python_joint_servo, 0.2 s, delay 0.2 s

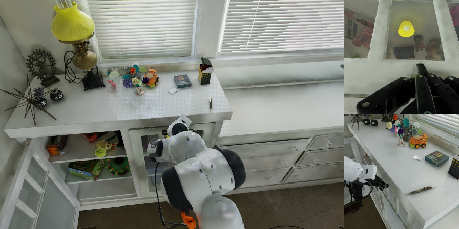R joints 9 22 -16 -124 21 186 -11, 699 -136 -135, 62 -19 -76, 26 96 -3, 0. Camera -16 192 793, 64 -29 -71, -41 -91 1
arm.servo_j([0.158, 0.390, -0.287, -2.172, 0.371, 3.254, -0.185])
arm.gripper.move(0.000)

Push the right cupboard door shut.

arm.servo_j([0.148, 0.388, -0.281, -2.180, 0.369, 3.265, -0.187])
